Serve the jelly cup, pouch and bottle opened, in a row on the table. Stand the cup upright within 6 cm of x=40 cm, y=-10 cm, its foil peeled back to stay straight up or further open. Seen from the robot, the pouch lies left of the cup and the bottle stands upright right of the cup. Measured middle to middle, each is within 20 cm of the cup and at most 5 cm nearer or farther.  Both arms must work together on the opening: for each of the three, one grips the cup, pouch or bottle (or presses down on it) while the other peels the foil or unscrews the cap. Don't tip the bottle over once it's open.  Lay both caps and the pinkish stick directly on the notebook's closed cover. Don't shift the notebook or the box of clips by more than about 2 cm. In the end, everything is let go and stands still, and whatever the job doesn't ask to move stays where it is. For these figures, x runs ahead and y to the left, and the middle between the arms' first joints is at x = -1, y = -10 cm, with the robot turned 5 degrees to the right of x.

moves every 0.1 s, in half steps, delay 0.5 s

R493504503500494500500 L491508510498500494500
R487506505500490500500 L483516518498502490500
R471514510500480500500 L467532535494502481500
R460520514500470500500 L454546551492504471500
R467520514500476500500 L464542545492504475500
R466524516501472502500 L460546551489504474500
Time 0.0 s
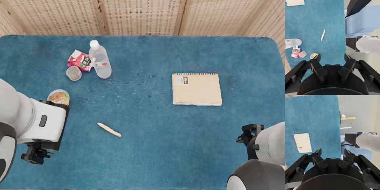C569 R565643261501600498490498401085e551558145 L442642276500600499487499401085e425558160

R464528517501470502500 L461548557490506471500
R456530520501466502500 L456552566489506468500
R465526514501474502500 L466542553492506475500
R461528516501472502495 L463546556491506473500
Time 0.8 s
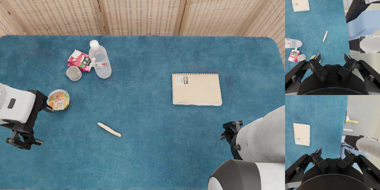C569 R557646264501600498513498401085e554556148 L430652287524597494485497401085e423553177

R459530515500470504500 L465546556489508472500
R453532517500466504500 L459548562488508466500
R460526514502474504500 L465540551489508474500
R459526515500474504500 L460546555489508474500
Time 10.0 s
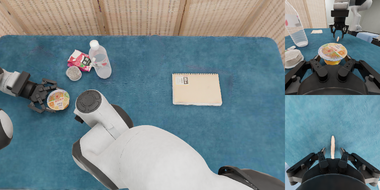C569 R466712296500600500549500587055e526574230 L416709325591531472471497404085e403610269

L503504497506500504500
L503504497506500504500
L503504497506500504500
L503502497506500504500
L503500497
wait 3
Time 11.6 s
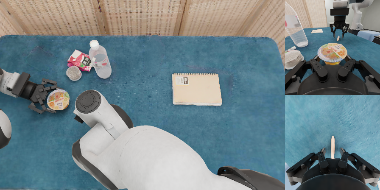C569 R466712296500600500550500587055e526574230 L416709325590534474472500404085e404607268

R500500500498498501465 L497502499498500501460
R500500500498498501473 L499504498498502501460
R500500500498498501482 L499504498498502501460
R499500498498500501490 L499504498498502501460
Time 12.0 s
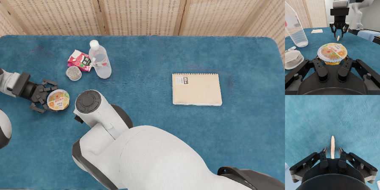C569 R466712297500600500550500587035e526574230 L416709325590534474472500404065e404607268

R499500498500500500491
R499500498500500500491
hold
hold
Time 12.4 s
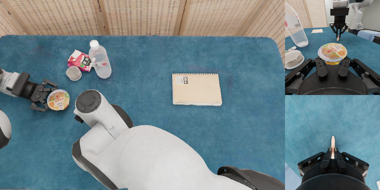C569 R466712297500600500549500587009e526574230 L416709325590534474472500404062e404607268

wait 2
R502484499500502500491 L503488497498498501490
R504470500500504500491 L505474496499494503490
R522448506500510500491 L521460489500486504490
R539430510497516499491 L539444484499478509490
R563422515497524499491 L560432477501470508490
R577420514495528498491 L577424472501464508490
R577430507496528500491 L578426470502462506490
R584448504495528498491 L585440460502460504490
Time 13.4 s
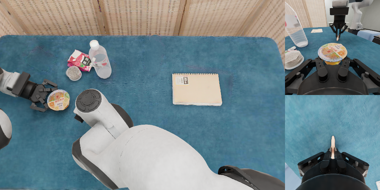C569 R466711298499600501549499587009e527573230 L416709324590535474472500404062e405604267

R588462503495528498491 L590452456502460504490
R595472504495530498491 L593464453502458504490
R575478499496524500491 L574468463501466502490
R576480501496526500491 L575470462503468501490
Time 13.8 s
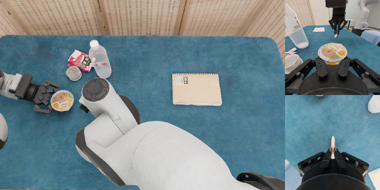C569 R475702304499600502557499582009e531570228 L424704322590541483482499402062e411592263

R580482504496526500491 L577470466504466498490
R588482509496528500491 L583472466506464498490
R572482503496524500491 L570474471506470498490
R575482504496526500491 L573474468506470498490
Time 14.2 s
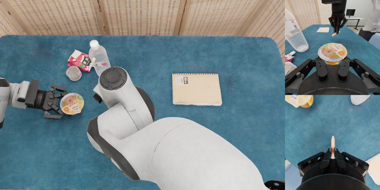C569 R487698309500600501565499576009e536567226 L436702316590544497498498400062e417580256

R576482506496526500491 L574474470507468497490
R584482509496528500491 L582474468507464497490
R570482502496524500491 L566476471507470497490
R571482505496526500491 L569476467507472495490
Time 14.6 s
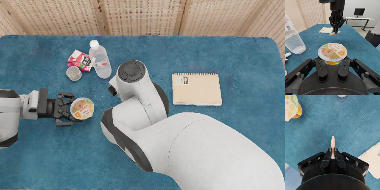C569 R499698314500600501573499568009e539566227 L448701311589544510512497401062e422572250

R572482507496526502491 L570474469507470495490
R581480512496530502491 L576476469508466492490
R567480509496526502491 L563478474507472495490
R568480513496526502491 L557478475505476496490
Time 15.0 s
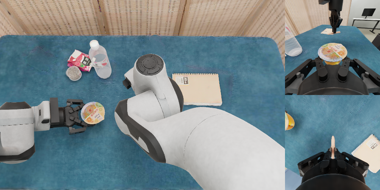C569 R509698318500600502579499562009e542566227 L457702307588543521524498403062e425568246

R570480517494526502491 L548478480505476496490
R576482521494528502491 L548476485507474495490
R561484516494524502491 L538478487507480495490
R564488519494526502491 L532478489506484498490
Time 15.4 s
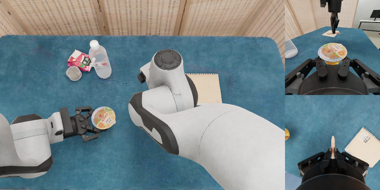C569 R521697322501600502585499553009e545566228 L468701302586539533537499407062e428565242

R566492523494526502491 L526478494506486498490
R572494529494528502491 L524476496507484495490
R557496524494524502491 L519476499505486496490
R560498525494526502491 L513476501505490496490
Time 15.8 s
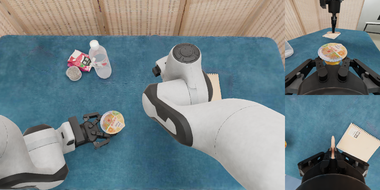C569 R532696326501600502589499545009e548566229 L476701299583537541545499411062e431564240

R563500526494528502491 L507476506506492498490
R571500531494530502491 L504474509506492498490
R557500524494524502491 L502474510506494498490
R558512526497524503491 L503476507506494498490
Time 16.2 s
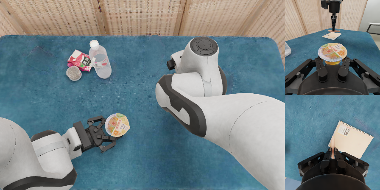C569 R544695330501600502593499536009e551567230 L479702296581537545549498413061e433563239

R559524528497526503491 L503476507506494498490
R556528527495526504491 L503476507506494498490
R555540529497526503491 L503476507506494498490
R553546528497526503491 L503476507506494498490
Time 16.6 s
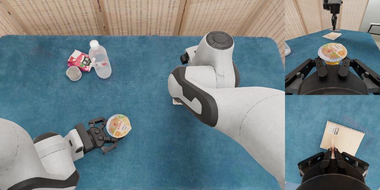C569 R555695334501600501596498526009e554570233 L480702296581537546550498413062e433563239

R536548524497524503491 L503476507506494498490
R521548519499520503491 L502478506506496498490
R507536517499514503491 L501484502
R499524513501510502491 L498490501
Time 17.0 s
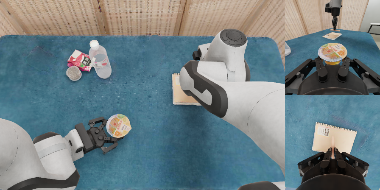C569 R564699338501600501598499518009e557573237 L480702296581537546550498413061e433563239

R494512511501508502491 L498496501
R496506510503508501491
R495502509503508501526
R495498509503508501526 L497500503
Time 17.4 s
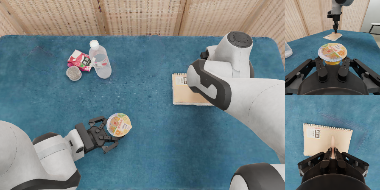C569 R570707339501600499599499511009e559579242 L480699297580535548551500414061e433562237

R494498507503508501526 L497498503
R494496507503508501517 L499498503
R494496507503508501509 L499498503
R494496507503508501500 L499500503
